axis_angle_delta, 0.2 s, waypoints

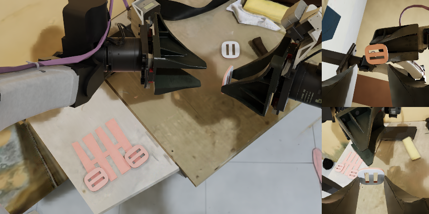R 293 -60 176, 40 91 -10, 85 -41 -34, 37. L 312 1 172, 10 -98 -18, 15 -17 97, 46. Camera 7 -3 708, 41 10 -91, 4 -99 -9

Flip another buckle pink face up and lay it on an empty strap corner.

right position: -0.4 0.2 0.8; rotation: 0.50 -0.74 0.44 5.6; gripper: 3.0
left position: 0.1 -1.2 0.8; rotation: -0.47 0.72 -0.51 7.9; gripper: 4.5
